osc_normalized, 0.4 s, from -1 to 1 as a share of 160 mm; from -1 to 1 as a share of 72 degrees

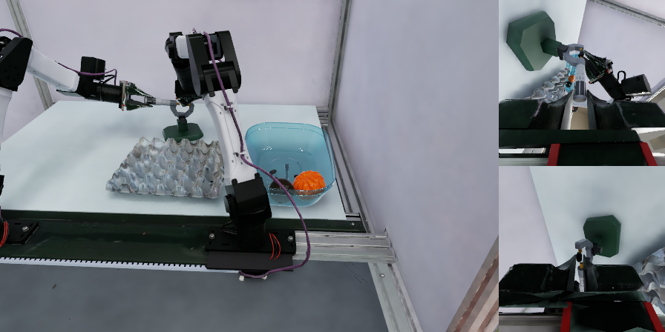R 504 -64 125, 54 -4 -84, -84 -11 -54, 12. L 458 44 145, 24 -94 -24, 26 -17 95, 24. Camera -552 -333 565, 84 5 -55, 5 -100 0

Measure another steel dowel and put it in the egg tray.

[-0.197, -0.068, 0.148, -0.013, 0.002, 0.014, 1.00, 0.004, -0.001, 0.000, 0.003, -0.007, 0.001, 1.00]
